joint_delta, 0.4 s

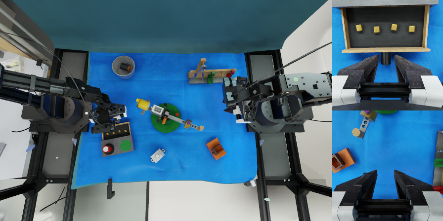R joints 3 -32 39 0 63 0, -13 -211 202, -1 34 -94, 100 5 0, 28. L joints 6 -10 58 -29 45 106, -48 254 29, -34 -6 -94, -19 98 0, 27. Camera -167 21 772, 23 -2 -97, 0 -100 2

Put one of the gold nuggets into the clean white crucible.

R500500500500500500501 L463419454566600395501
